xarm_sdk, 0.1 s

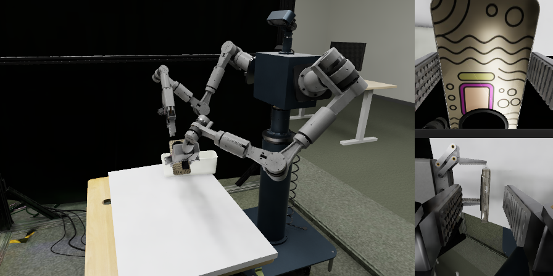R 462 -86 258, 5 64 -76, -5 -76 -64, 39. L 453 11 141, -6 -76 -64, 100 -7 -1, 77. Camera 741 1147 684, -32 -88 -34, -94 34 0
right.set_servo_cartesian([461.6, -85.5, 258.2, -139.9, -0.2, -4.3])
right.set_gripper_position(409)
left.set_servo_cartesian([453.3, 11.2, 140.8, -178.7, 49.9, 86.8])
left.set_gripper_position(807)

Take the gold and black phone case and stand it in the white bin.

right.set_servo_cartesian([463.6, -83.2, 251.7, -139.9, -0.3, -4.5])
right.set_gripper_position(351)
left.set_servo_cartesian([453.2, 11.2, 140.7, -178.7, 50.0, 86.9])
left.set_gripper_position(759)
